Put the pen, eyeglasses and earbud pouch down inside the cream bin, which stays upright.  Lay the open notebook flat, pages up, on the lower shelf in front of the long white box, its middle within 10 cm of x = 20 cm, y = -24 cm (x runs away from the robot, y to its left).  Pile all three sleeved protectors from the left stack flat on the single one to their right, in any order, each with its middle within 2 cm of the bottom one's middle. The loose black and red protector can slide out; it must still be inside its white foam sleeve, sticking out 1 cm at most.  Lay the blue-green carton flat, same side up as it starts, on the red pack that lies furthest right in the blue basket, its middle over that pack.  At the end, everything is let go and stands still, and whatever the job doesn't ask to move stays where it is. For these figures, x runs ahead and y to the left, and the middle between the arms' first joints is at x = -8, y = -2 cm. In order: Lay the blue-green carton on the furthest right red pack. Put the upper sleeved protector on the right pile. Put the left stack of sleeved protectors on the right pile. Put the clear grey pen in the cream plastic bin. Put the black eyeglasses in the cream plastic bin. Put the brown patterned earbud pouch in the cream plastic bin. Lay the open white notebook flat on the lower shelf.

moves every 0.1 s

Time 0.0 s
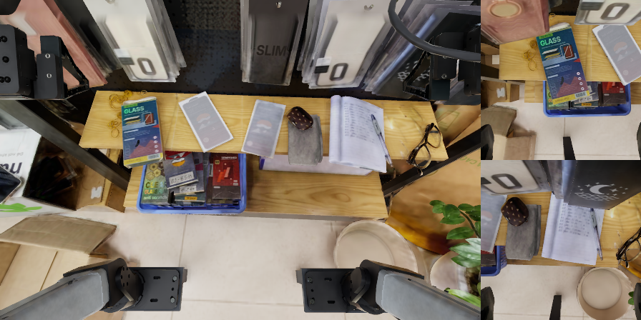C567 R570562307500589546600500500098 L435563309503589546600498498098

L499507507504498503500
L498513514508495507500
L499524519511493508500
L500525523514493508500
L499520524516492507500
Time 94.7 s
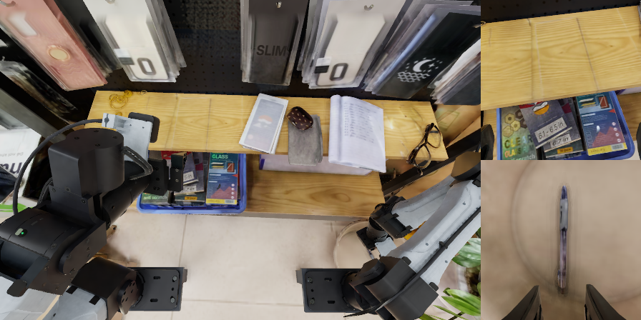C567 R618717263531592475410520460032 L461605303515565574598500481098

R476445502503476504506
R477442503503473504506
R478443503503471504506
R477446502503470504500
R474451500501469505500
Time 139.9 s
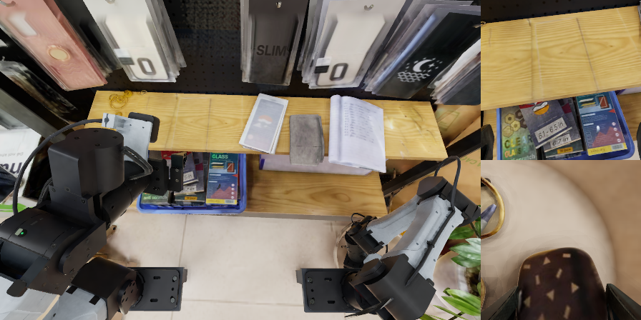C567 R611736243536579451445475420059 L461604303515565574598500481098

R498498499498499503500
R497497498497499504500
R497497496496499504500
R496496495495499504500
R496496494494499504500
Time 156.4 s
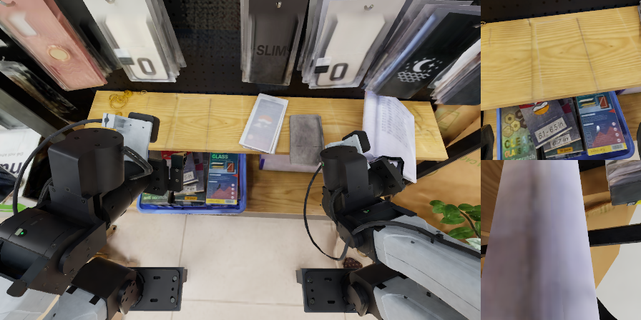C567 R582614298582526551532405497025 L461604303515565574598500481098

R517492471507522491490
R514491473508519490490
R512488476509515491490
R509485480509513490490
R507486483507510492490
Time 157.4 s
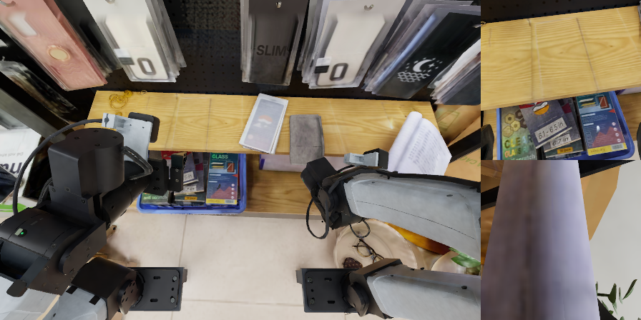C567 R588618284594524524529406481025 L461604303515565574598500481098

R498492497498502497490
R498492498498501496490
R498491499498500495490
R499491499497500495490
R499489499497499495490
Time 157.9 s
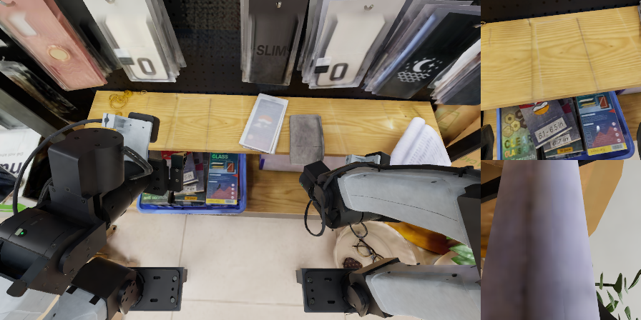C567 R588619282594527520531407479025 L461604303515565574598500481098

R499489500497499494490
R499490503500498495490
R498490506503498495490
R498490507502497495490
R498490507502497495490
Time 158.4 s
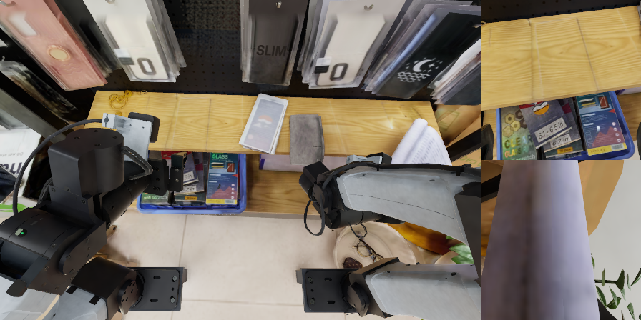C567 R588620281594527519531408477025 L461604303515565574598500481098

R498490507501497495490
R499490506501497495490
R499489506500497494490
R499489506500497494490
R499489505500497494490
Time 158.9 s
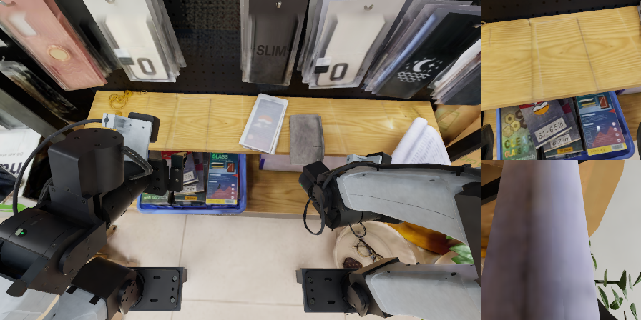C567 R588620281594527519532408476025 L461604303515565574598500481098

R499489505500497494490
R499489505500497494490
R499489505500497494490
R499489505499497494490
R499489505499497494490
R500490504498497494490
R501490503497497494490
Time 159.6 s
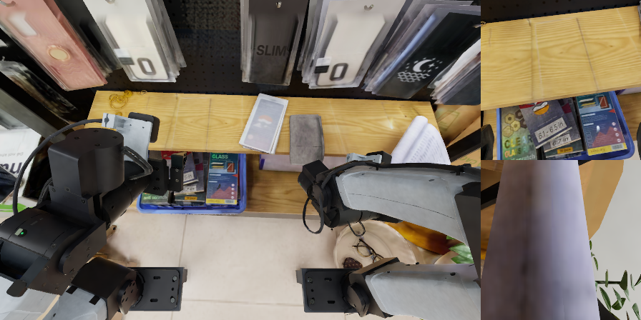C567 R587620282594528520532409474025 L461604303515565574598500481098

R501490503497497494490
R501490503497497494490
R501490503497497494490
R501490503497497494490
R501490503497497494490
R501491502497498494490
R500493502497498495490
R500496501498499497490
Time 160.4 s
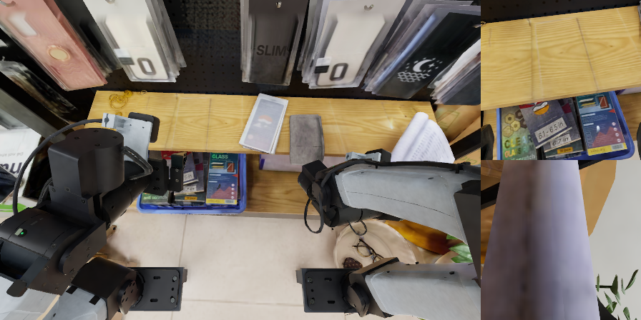C567 R588617283595524521529407476025 L461604303515565574598500481098

hold
hold
hold
hold
R498504495498502501490
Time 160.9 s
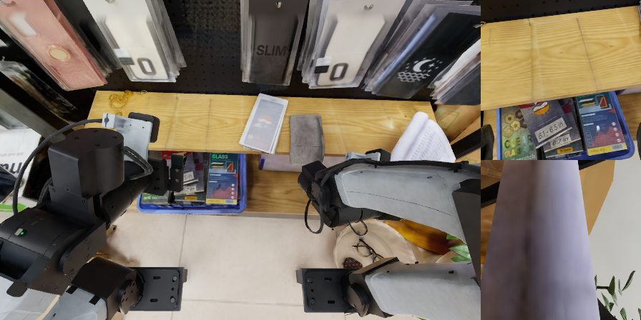C567 R588617283595523521528407477025 L461604303515565574598500481098

R497507491497505503490
R494511484498509506490
R492515477501513510490
R484518467502519512490
R477520460502523513490
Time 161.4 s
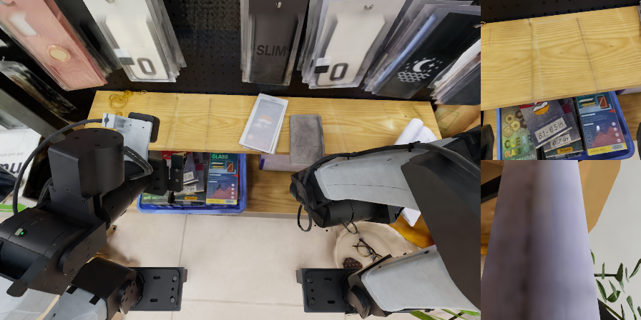C567 R583620281595528516531408475025 L461604303515565574598500481098

R481516462501522511490
R482514455500527506490
R482513448497531501490
R486510453495526499490
R489515454495525498490
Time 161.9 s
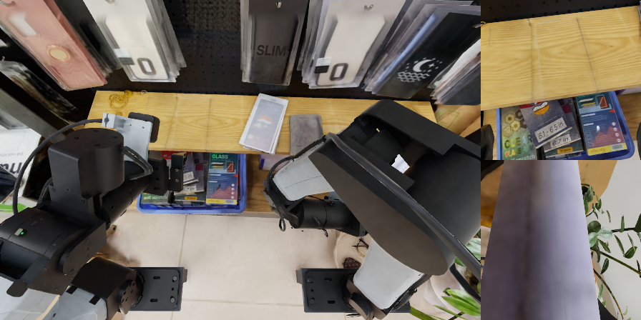C567 R574627273594533500531412465025 L461604303515565574598500481098

R493521455494525496490
R493525456491523495490
R496532462488515496490
R500537467486507498490
R503536471485503499490
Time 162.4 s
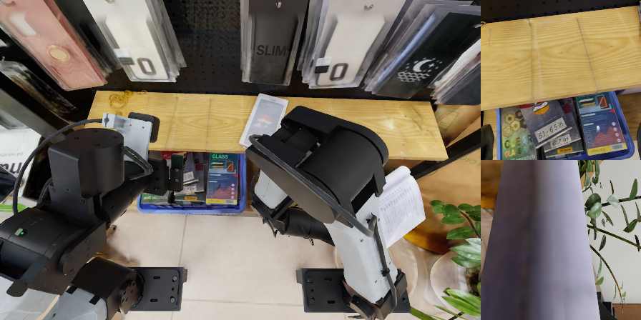C567 R572640265596526490522407470025 L461604303515565574598500481098

R505534480485496499490
R505532489485491498490
R505533494485485496490
R506534498485481495490
R505535499486479494490
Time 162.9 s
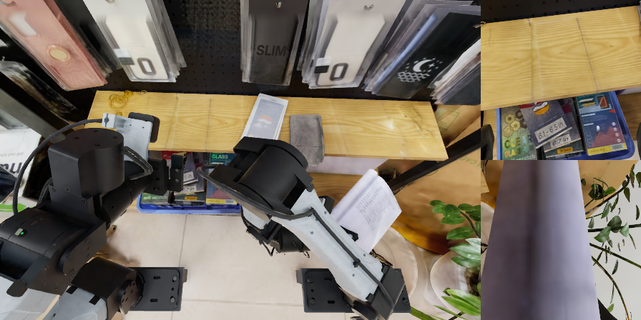C567 R571655266597523509524404486025 L461604303515565574598500481098

R504536501487479493490
R502537503489479493490
R502537503489479493490
R501535504490479492490
R501534504491479492490
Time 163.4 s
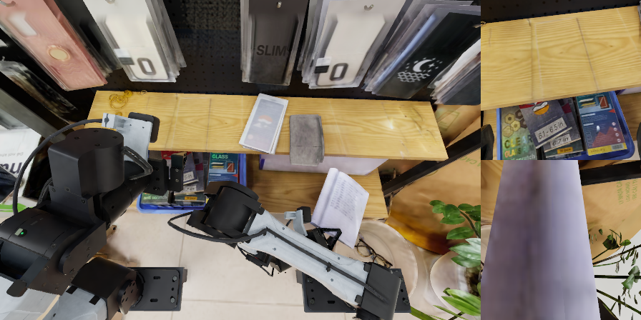C567 R568673271589519541520402501025 L461604303515565574598500481098

R500534505492479491490
R501533506493480491490
R501533507494481491490
R502532507495482491490
R502529507495485492490
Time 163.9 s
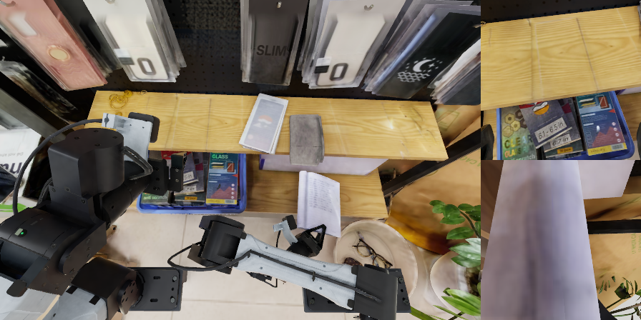C567 R564690276573516566514401508025 L461604303515565574598500481098

R503526506496487493490
R505521504496493495490
R507519502497498496490
R507517501497501497490
R507517500497502498490
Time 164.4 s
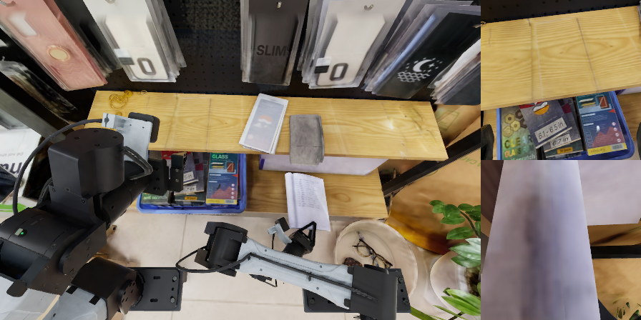C567 R560701280564515575514401508025 L461604303515565574598500481098

R509516499497502498490
R510515498497502497490
R512510496497503497490
R511511496497503498490
R508513496497504500490
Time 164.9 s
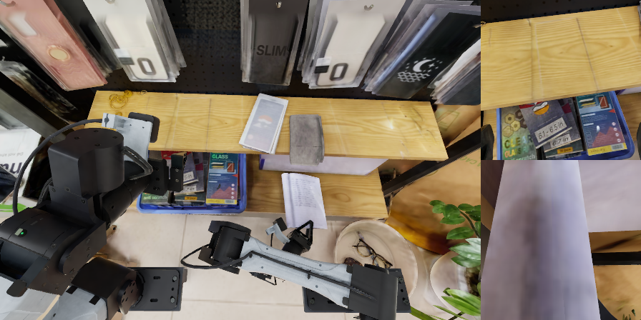C567 R559704281562514577512401508025 L461604303515565574598500481098

R507515496498505501490
R507514496497505502490
R506515496498506503490
R505517496498506504490
R506514494497507504490
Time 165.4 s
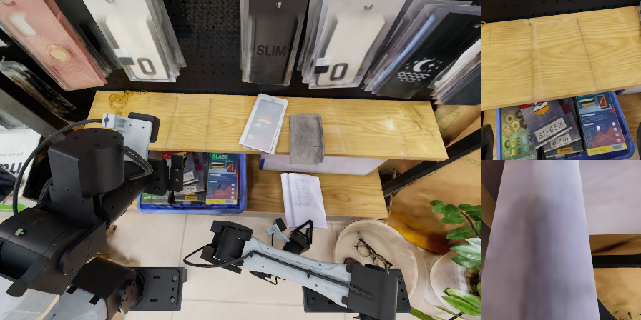C567 R559705282561512578509401508025 L461604303515565574598500481098

R506510492496509504490
R506510492496509504490
R506511492497509505490
R506511492496509505490
R507510492496509504490
R506511492496510504490
R506511492496510505490
R506510492496509504490
R507510492496509504490
R506511492496510505490
R506511492496510505490
R506511492496510505490
R506511492496509505490
R506511492496509505490
R505510493497509505490
R505510493497509505490
R505510493497509505490
R504510493497508505490
R504510493497508505490
R504510493497508505490
R505510493497509505490
R505510493497509505490
R505510493497508505490
R504510493497508505490
R511509489495510503525
R517507485494513502525
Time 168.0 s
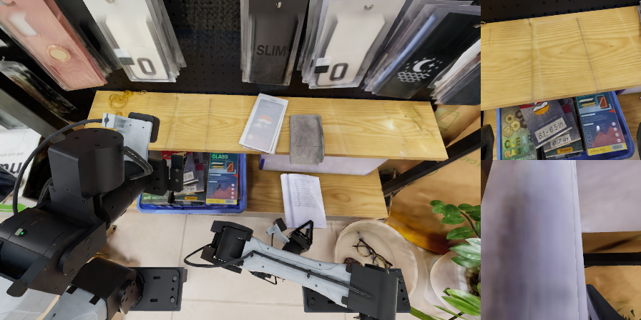C567 R560707281563514577512401508040 L461604303515565574598500481098

R519498487494509497538
R519486491495504490521
R519483488496506488527
R521482484496510487517
R519481480496514488509
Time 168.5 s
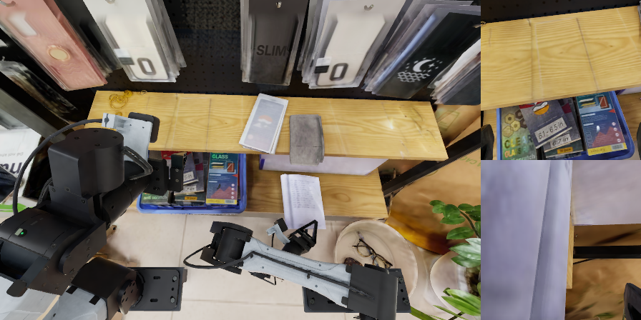C567 R560707280566515574512401509085 L461604303515565574598500481098

R517483478497517491500
R521478475496519492500
R521474473495521492500
R518480473493520497500
R514486474491519502500
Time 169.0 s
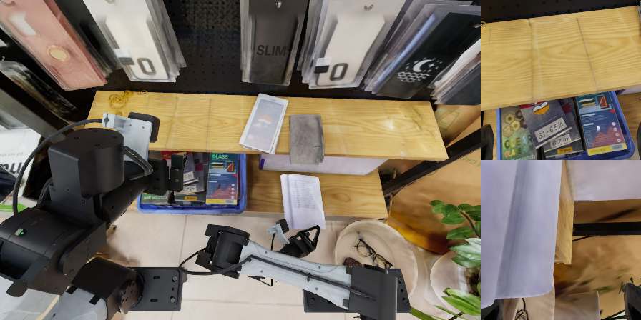C567 R562705275576518562515402510085 L461604303515565574598500481098

R516487475490517504500
R517488475489516505500
R516487477488513505500
R515488478487512506500
R514489481488510505500
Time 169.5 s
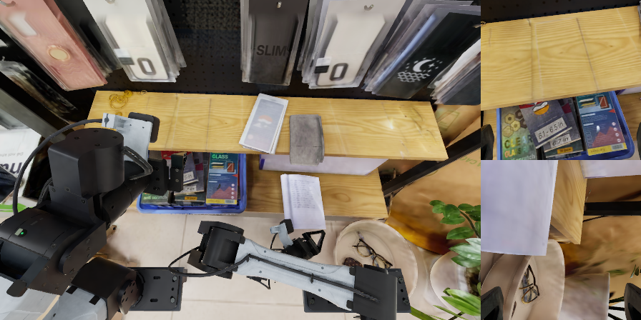C567 R562702270579531552528405515085 L461604303515565574598500481098

R513491483489509504500
R512493485490507502500
R514492486491506501500
R514491487492506499500
R514490487492506498500
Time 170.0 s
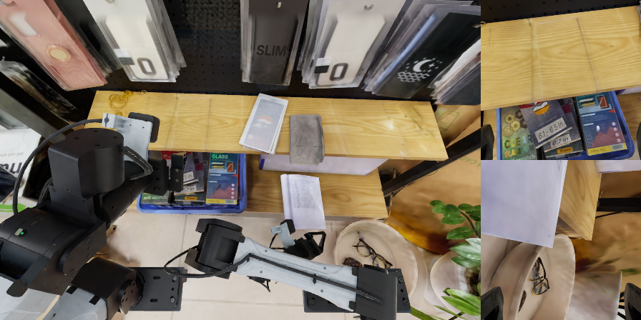C567 R562701269577541549535409520085 L461604303515565574598500481098

R513490491494504497500
R512489494497502495500
R512488497498500494500
R512487497499500493500
R512487497499500493500
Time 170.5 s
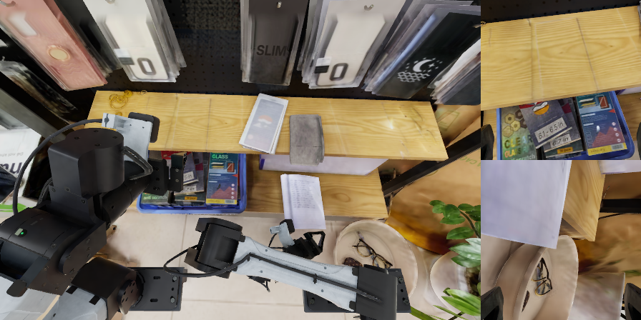C567 R561702269576542550537409520085 L461604303515565574598500481098

R512487497498501493500
R513488496498501493500
R513488496498501493500
R513488495498501493500
R513488495498501493500
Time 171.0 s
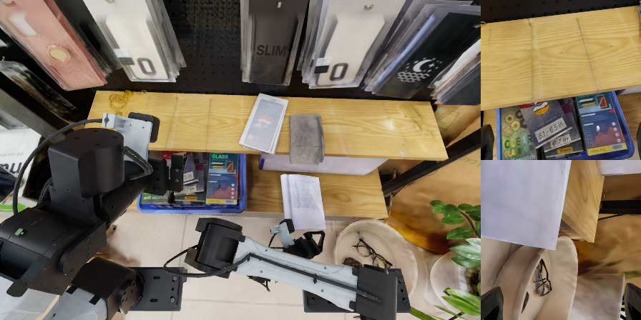C567 R561702269576542550536409520085 L461604303515565574598500481098

R513488495498502493500
R513488495498502493500
R513488495498502493500
R513488495498502493500
R513488495498502493500
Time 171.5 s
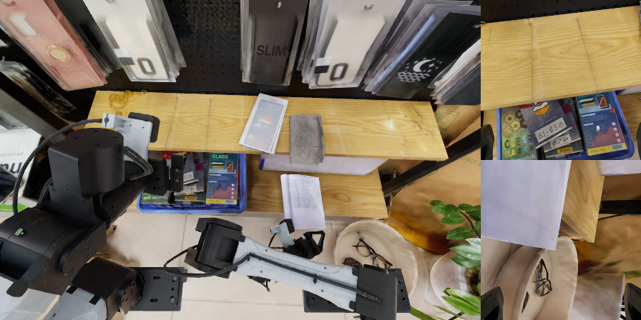C567 R561702269576542550536409520085 L461604303515565574598500481098

R513488495498501493500
R513488495498501493500
R513488495498502493500
R513488495498502493500
R513488495498502493500
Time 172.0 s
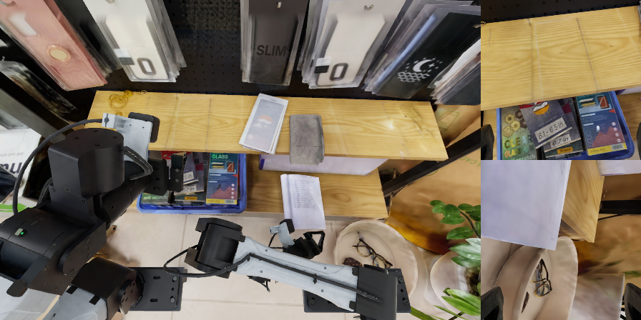C567 R561702269576542550536409520085 L461604303515565574598500481098

R513488495498502493500
R513488495498502493500
R513488495498501493500
R513488495498501493500
R513488495498502493500
R513488495498502493500
R513488495498502493500
done
